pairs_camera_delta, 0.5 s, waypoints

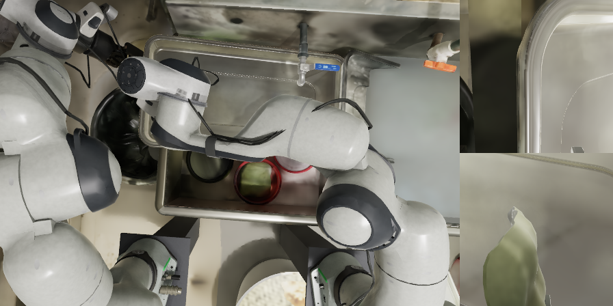R -121 -196 893, 18 -14 97, -97 11 20, 23. L -277 -271 897, 58 17 80, 81 1 -59, 70. Camera 1222, 0 -5 -100

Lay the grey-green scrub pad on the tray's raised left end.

R: position x=-1 y=-3 z=+22 rotation rx=+1.1 ry=+1.6 rz=-0.1 grip=-17 | L: position x=+17 y=+0 z=+16 rotation rx=+1.0 ry=+0.7 rz=-0.4 grip=+1
